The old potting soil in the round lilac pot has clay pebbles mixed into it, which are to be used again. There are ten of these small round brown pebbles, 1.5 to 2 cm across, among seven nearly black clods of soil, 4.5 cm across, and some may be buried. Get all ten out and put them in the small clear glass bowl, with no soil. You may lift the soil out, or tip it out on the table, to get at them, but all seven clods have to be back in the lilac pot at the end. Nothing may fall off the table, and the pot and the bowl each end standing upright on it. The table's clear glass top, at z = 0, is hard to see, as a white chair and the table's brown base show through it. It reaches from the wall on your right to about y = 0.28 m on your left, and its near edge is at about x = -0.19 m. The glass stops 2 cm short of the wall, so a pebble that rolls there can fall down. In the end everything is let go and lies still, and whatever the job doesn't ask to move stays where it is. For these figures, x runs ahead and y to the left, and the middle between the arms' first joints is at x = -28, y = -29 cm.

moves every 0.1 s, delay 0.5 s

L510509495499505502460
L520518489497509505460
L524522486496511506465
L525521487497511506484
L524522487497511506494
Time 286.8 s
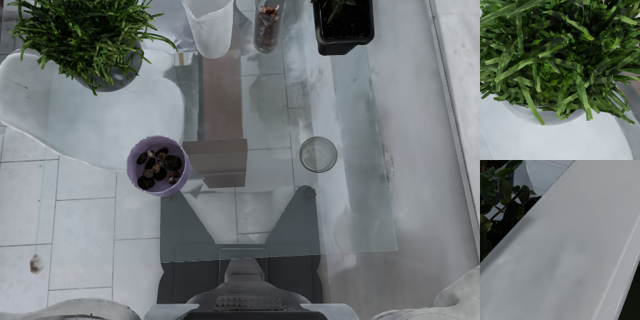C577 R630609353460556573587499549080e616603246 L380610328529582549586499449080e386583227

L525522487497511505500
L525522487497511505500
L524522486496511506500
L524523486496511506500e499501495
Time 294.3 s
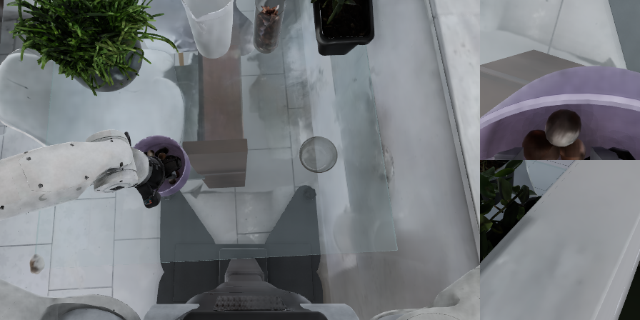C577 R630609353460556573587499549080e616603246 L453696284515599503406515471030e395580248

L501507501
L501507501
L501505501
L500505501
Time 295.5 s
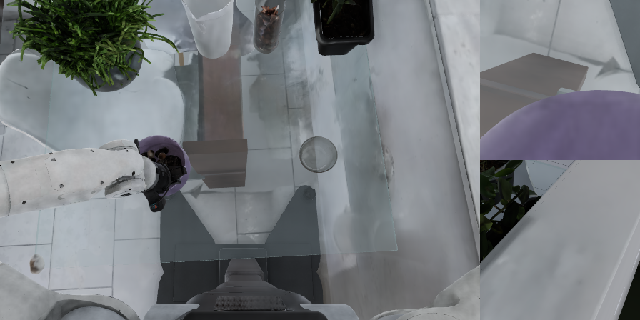C577 R630609353460556573587499549080e616603246 L455706283516599504404516475030e398584254

hold
L500500501500500500479
L500500501500500500479
L500500500500500500490
L500500499500500500492
L500500499500500500492
L500500499500500500492
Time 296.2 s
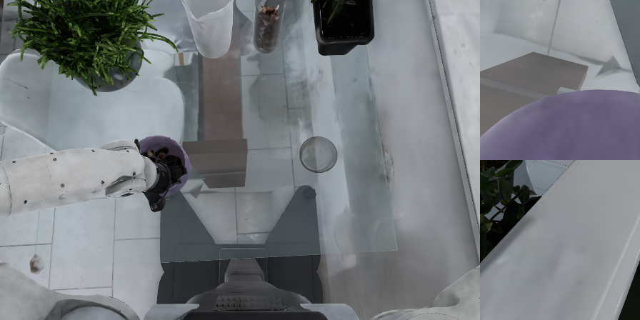C577 R630609353460556573587499549080e616603246 L455706284516599504404516475024e398584254

L499493499
L498485499
L496469500
L494457500
L492455511500500503490
L490457520499500507490
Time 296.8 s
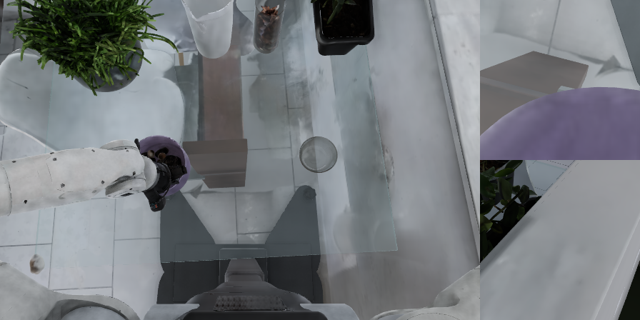C577 R630609353460556573587499549080e616603246 L454705284515599504404516475018e397583252

L488460530499501510490
L487463535499501512490
L493478523500500507490
L499492509
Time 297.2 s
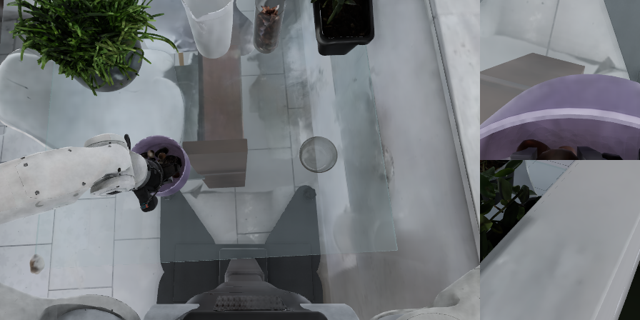C577 R630609353460556573587499549080e616603246 L452691283513599502404513475018e395577246

hold
hold
hold
L514501501500498499490
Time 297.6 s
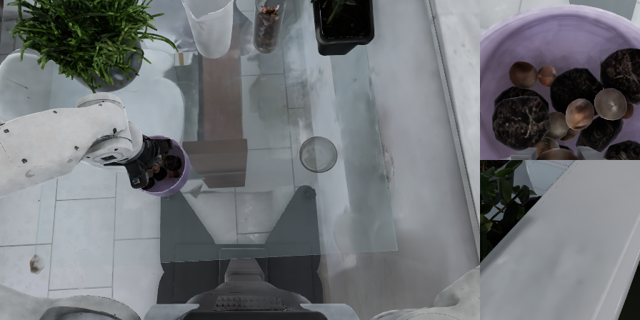C577 R630609353460556573587499549080e616603246 L448678294500600500403500475018e400569248

L528503502500496498490
L535504502500496498490
L535504501499496498490
L535504501499497498490
L534505502500496498490
L535505502500496498490
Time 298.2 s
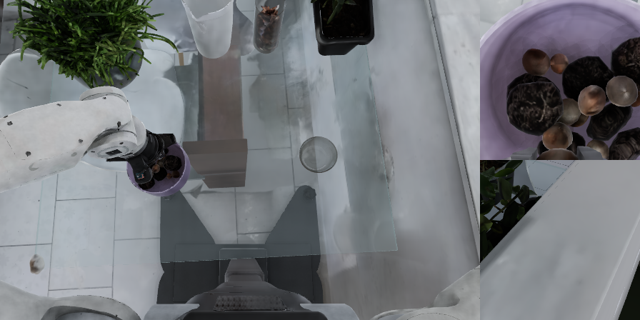C577 R630609353460556573587499549080e616603246 L453678295502600500404502472018e403568252

L535504502499496498490
L535504502499496498490
L535504502500496497490
L535504502500496497490
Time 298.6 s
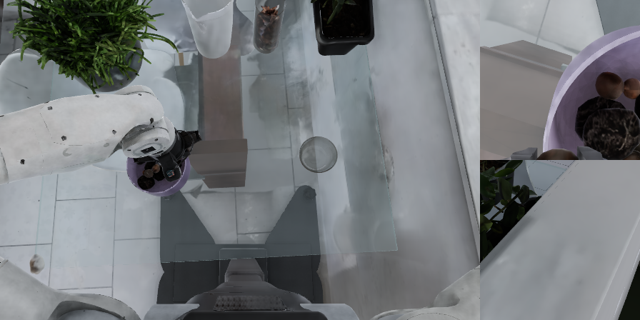C577 R630609353460556573587499549080e616603246 L465679295504600499406504466018e410568259

L535504502499496498490
L536504502499496498490
L536504502500496498490
L535504502500496497490
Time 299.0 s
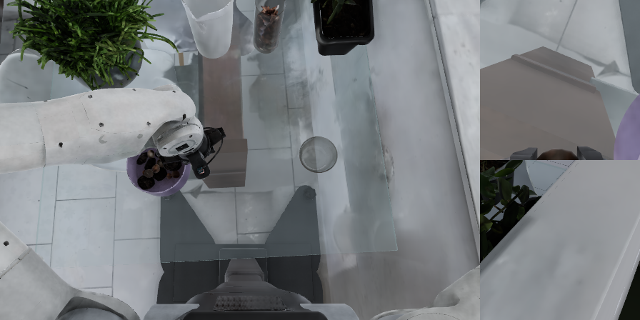C577 R630609353460556573587499549080e616603246 L480681296507600499409506460018e418569267

L535504501500496497490
L535504502500495498490
L536504501499496498490
L536504502499496497490
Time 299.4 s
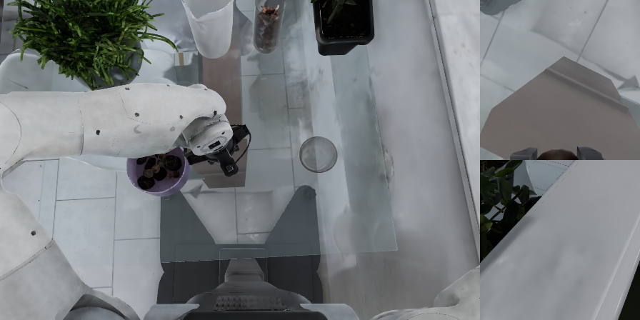C577 R630609353460556573587499549080e616603246 L494682297510599499412509454018e427572273

L536504502500495497490
L536504502500495498490
L536504501499496498490e531504505
L536504501499496497490e531502503
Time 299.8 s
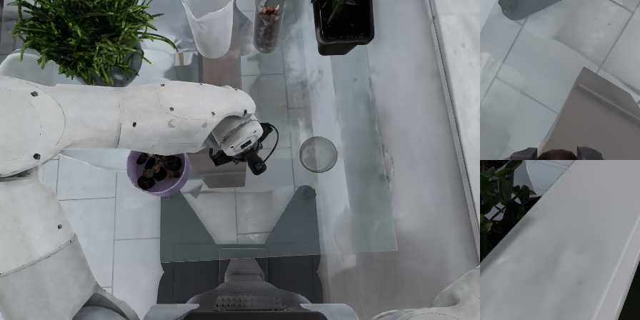C577 R630609353460556573587499549080e616603246 L510684297514599499416511447018e438576278

L533504503500496498490
L533506503500495498490
L535506502500495498490
L534510501500495498490e532506499
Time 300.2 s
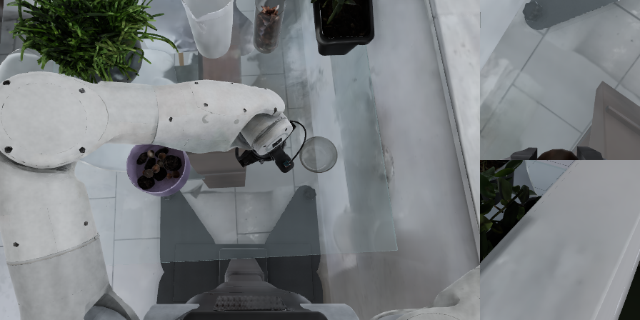C577 R630609353460556573587499549080e616603246 L523685298517599499420513442018e447580281

L534513501499496497490e534506497
L517509502
L512511503500498499490
L515515501500497499490
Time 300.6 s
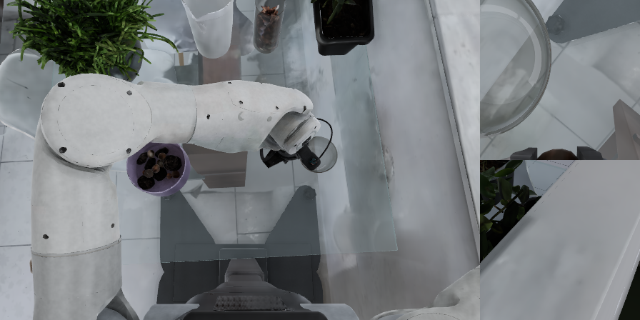C577 R630609353460556573587499549080e616603246 L537687299520598500425516436018e458582282

L515516499500497499490e520507496
L508510499e516499496
L503508503
L504509503
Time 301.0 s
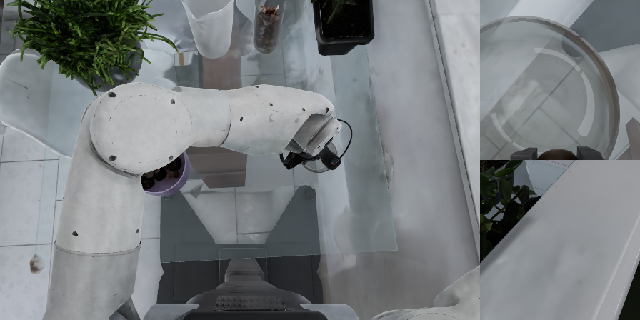C577 R630609353460556573587499549080e616603246 L548691300523597501429518432018e469585281

L505511500
L504509499
L503507500e510499497
L502506500e510497496
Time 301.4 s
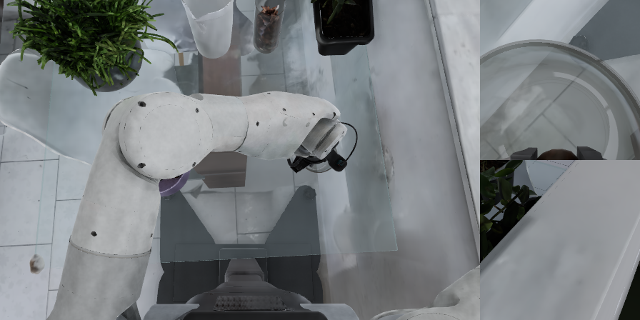C577 R630609353460556573587499549080e616603246 L552696300524597501431518430018e475588280

L501505502
L501505502
L502505500
L502504499
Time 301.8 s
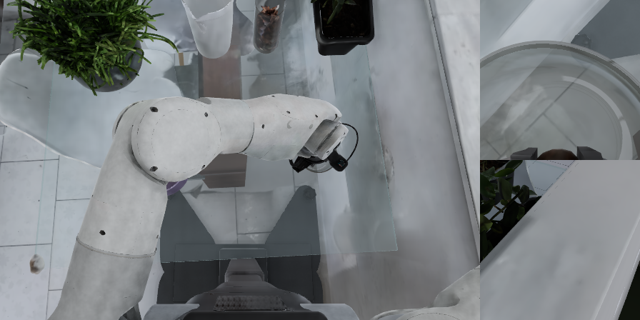C577 R630609353460556573587499549080e616603246 L554699299525597501431518430018e477590279

L502503499
hold
hold
hold
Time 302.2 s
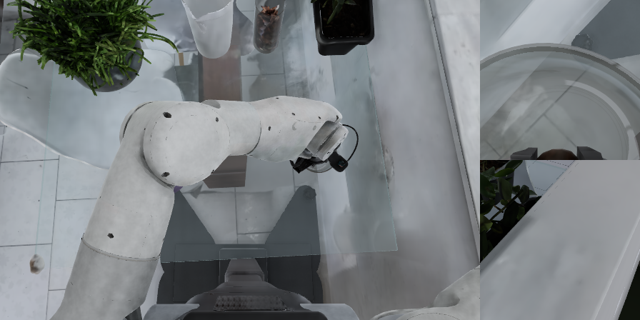C577 R630609353460556573587499549080e616603246 L554701300524597501431518430018e479590279

hold
L500500500500500500514
L500499500500500500512
L494486500500500500508
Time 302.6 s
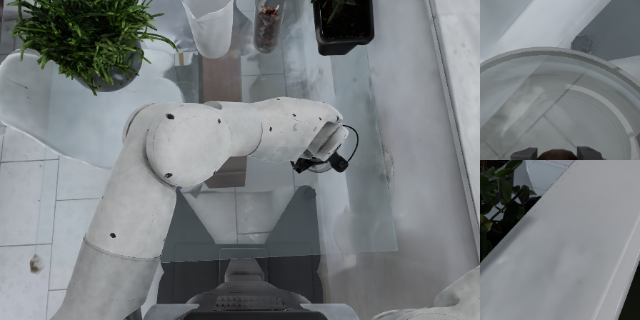C577 R630609353460556573587499549080e616603246 L555702300524597501431518430018e480591279

L489472499
L482468501500498501500
L478471499499497502500
L473477498498496502500
L470482498498496502500
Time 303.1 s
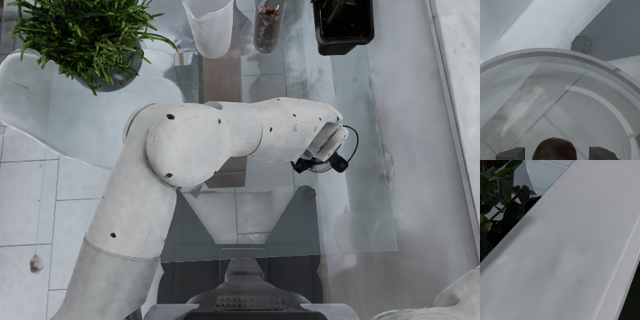C577 R630609353460556573587499549080e616603246 L554700299524597501430518431029e478588279

L466488497498496503500e480479497
L465492497498495503500e481481497
L464496498498495503500
L464499498498495504500
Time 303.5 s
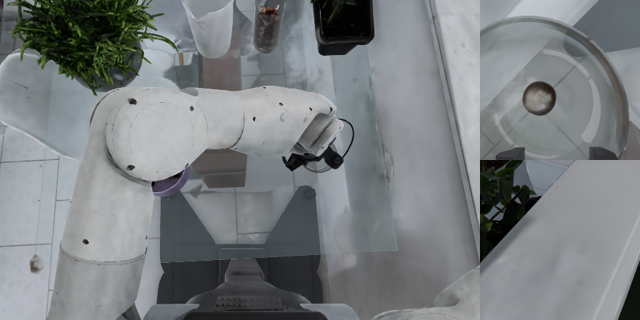C577 R630609353460556573587499549080e616603246 L546690299522597501432516428029e472580279

L464500497498495504500
L463500497498495503500
L463500498498495503500
L463500498498495503500
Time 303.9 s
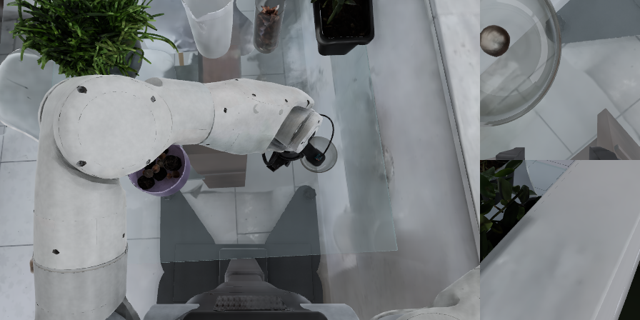C577 R630609353460556573587499549080e616603246 L533686298519598499436512424029e463573279

L464500497498495503500
L464500497498495503500
L464500498498495503500
L463500497498495504500e475498495
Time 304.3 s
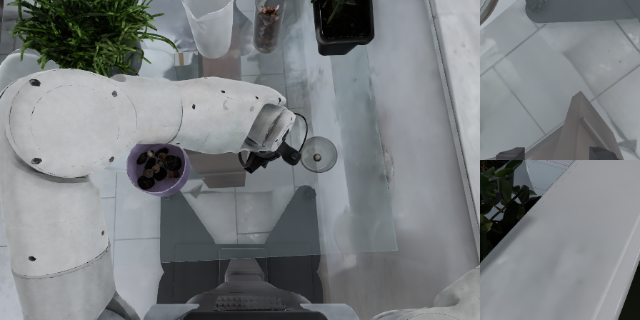C577 R630609353460556573587499549080e616603246 L518686297514599497441506419029e454569278

L463500497498495504500e475498494
L465500496498495503500
L464499497498495503500
L464499497498495503500
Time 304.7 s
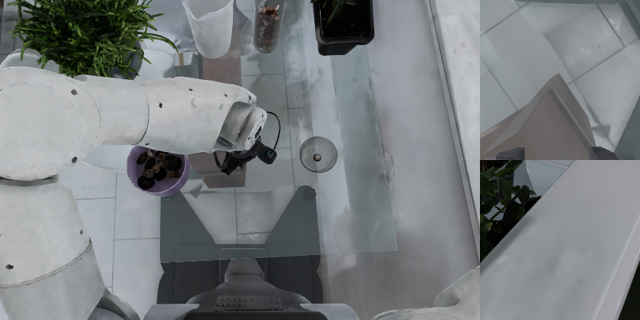C577 R630609353460556573587499549080e616603246 L502687296510599495448501415029e445567276

L464500497498495503500
L464500496498495503500
L464500497498495503500
L465500497498496503500
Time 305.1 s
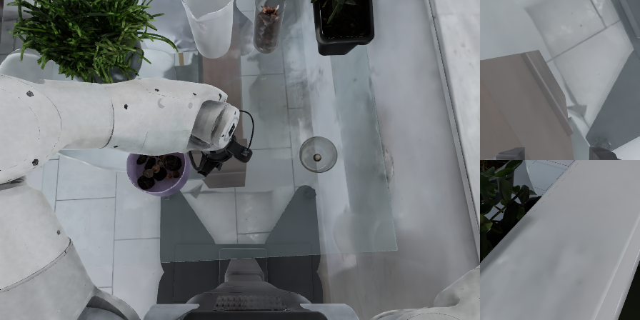C577 R630609353460556573587499549080e616603246 L489687295506600493453497412029e437566274

L465500497498495503500
L465500497498495503500e480501489
L479499498498497501500e486502493
L482500498499497501500
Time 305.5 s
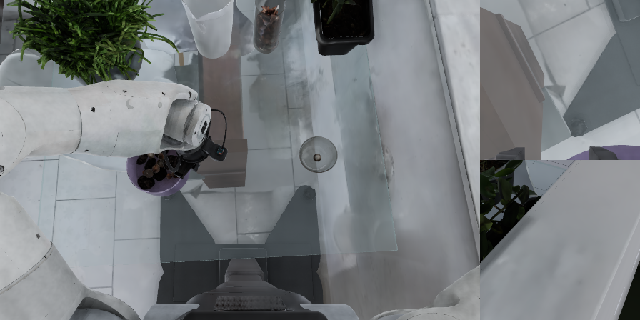C577 R630609353460556573587499549080e616603246 L474687295502600491460492409029e429564270

L479499499499497502500
L478500498498497502500
L488499500
L490499500500498501500
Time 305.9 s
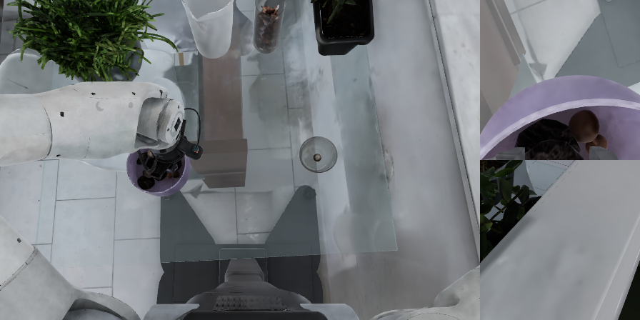C577 R630609353460556573587499549080e616603246 L460687294499599488465488407029e423563266

L489499499
L489500499499498501500
L491500499
L493500500
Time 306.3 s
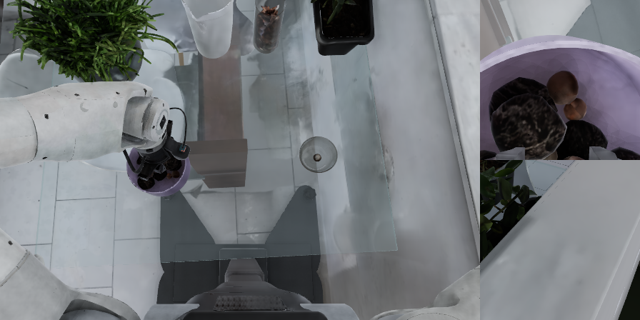C577 R630609353460556573587499549080e616603246 L452688293497599486469486406029e420563264

L494499499
L495499500500499500500
L495499499
L495499499500499501500
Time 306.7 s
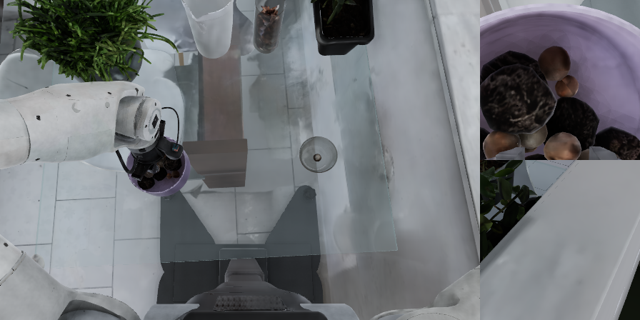C577 R630609353460556573587499549080e616603246 L449688293496599485471485405029e419563263

L495499499
L497500499
hold
hold
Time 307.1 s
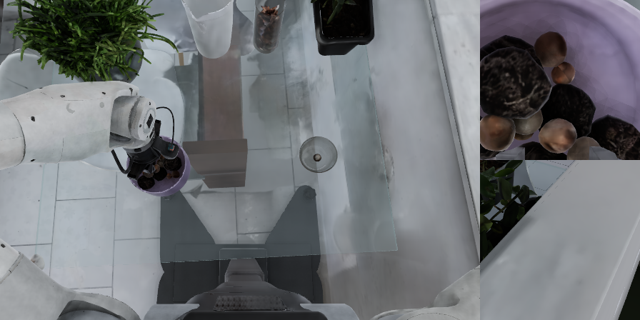C577 R630609353460556573587499549080e616603246 L446688293496599485472485405029e418563263

hold
L501503498502500502500
L502507497505500503500
L503508495506501503500
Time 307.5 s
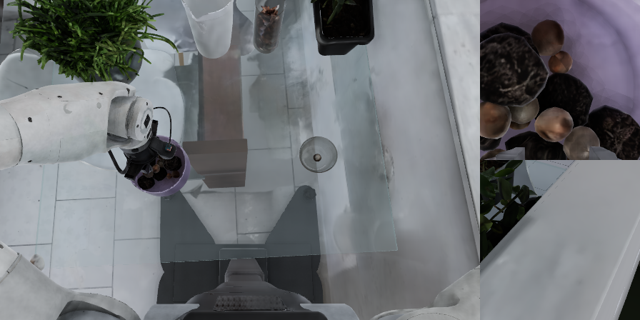C577 R630609353460556573587499549080e616603246 L445688293495599485473485405029e417563262

L503507495506501503500
L502508496506501504500
L501509497506501504500
L501510497506501504500
L501509497505500503500
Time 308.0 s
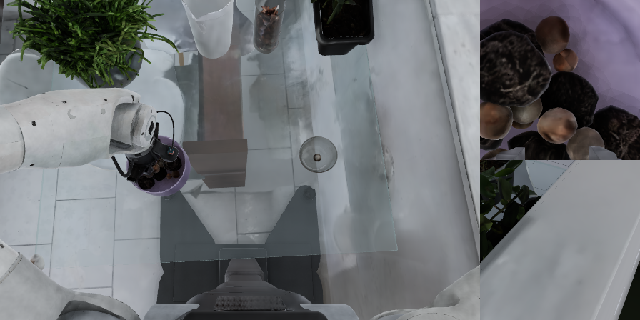C577 R630609353460556573587499549080e616603246 L445689292492599491474489404029e417563263

L501509497
L500509498
L499510500
L499509501
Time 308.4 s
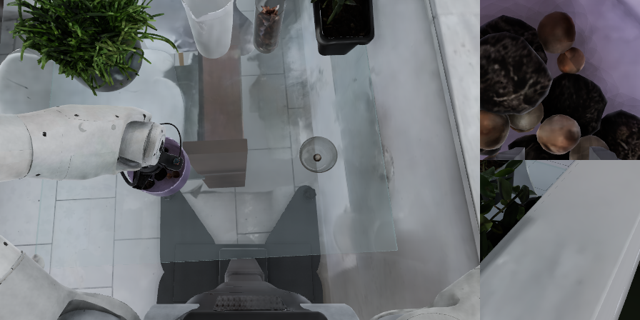C577 R630609353460556573587499549080e616603246 L445693292487599501473497404029e418564264

L499508500
L500507501
L500506501
L500505501
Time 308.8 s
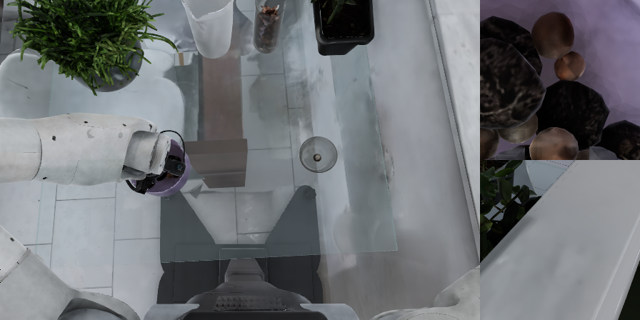C577 R630609353460556573587499549080e616603246 L445696291485599504473499404029e418567265

L501505501
L501505501
L500504501
L500502500
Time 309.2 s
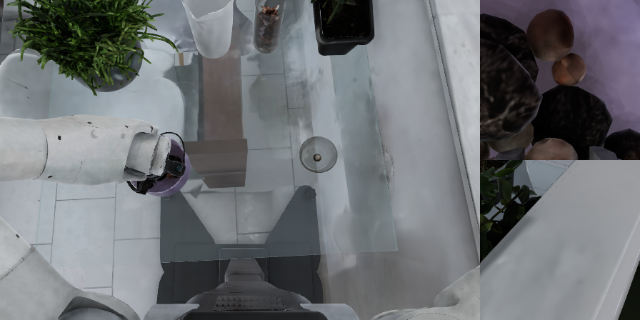C577 R630609353460556573587499549080e616603246 L444700291485599503474499404029e418569267

hold
hold
hold
L501501501500501500480
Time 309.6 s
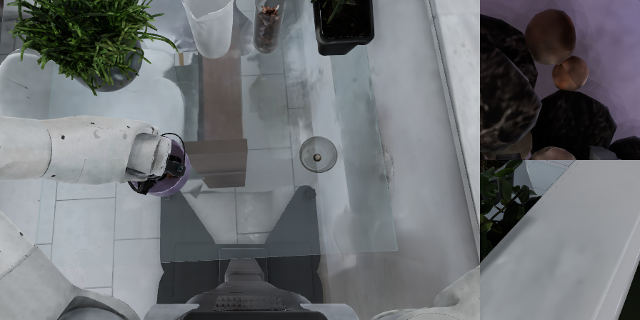C577 R630609353460556573587499549080e616603246 L444701291485599503474499404029e418571268

L501501501500501500480
L501501501501500500489
L501500501501500500491
L500499500500500500491
L500499499500500500491
L502492499
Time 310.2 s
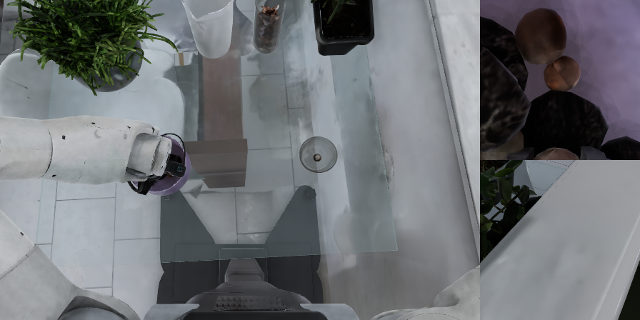C577 R630609353460556573587499549080e616603246 L444701291485599503473499404019e419571268

L503485499
L503475500
L504468500
L502465502500500497490
L501466503499500494490
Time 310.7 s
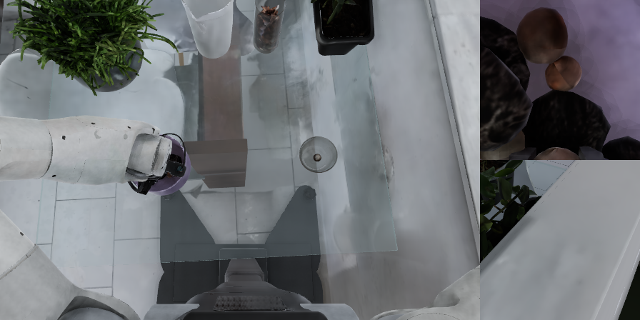C577 R630609353460556573587499549080e616603246 L444701291485599504473499404019e419570267

L497466506499500490490
L496465506498500487490
L496479506499498493490
L497492506e493501493
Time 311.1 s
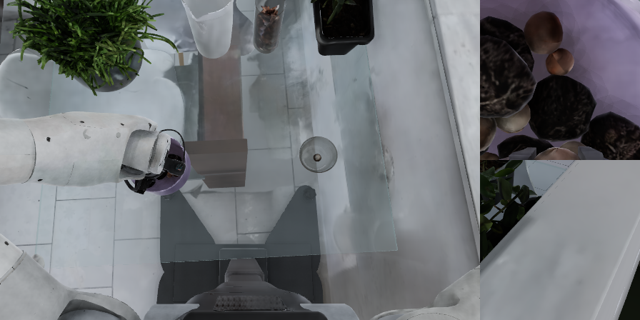C577 R630609353460556573587499549080e616603246 L445691290485599503473499404019e417563262

Le496503498
hold
hold
hold
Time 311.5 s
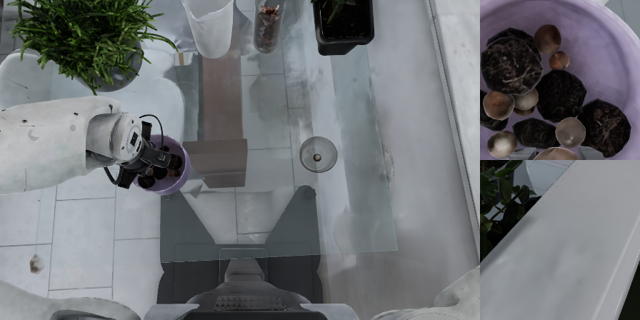C577 R630609353460556573587499549080e616603246 L445678291499600499472499404019e411556251

L515502502500501499490
L530503503501502498490
L536504504501503498490
L536504503500503498490
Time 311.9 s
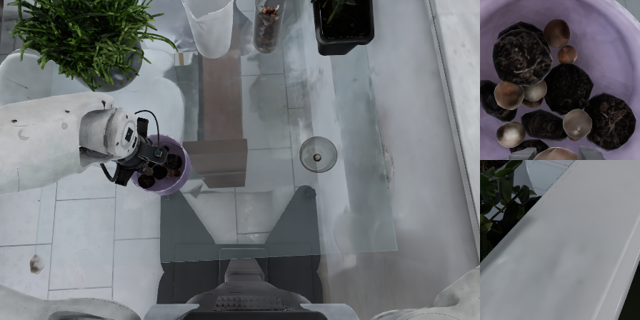C577 R630609353460556573587499549080e616603246 L444677292500600500473499404019e410557250

L536504504500503497490
L536504504500503497490
L536504504500503498490
L536504504501503498490
L536504504501503498490e514511517
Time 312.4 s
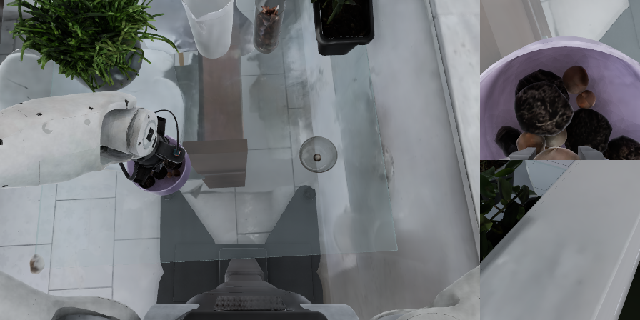C577 R630609353460556573587499549080e616603246 L456678293502600500471501404019e413558255

L536504503500503498490e514512517
L537504503500502497490
L536504504500502497490
L536504504500503498490
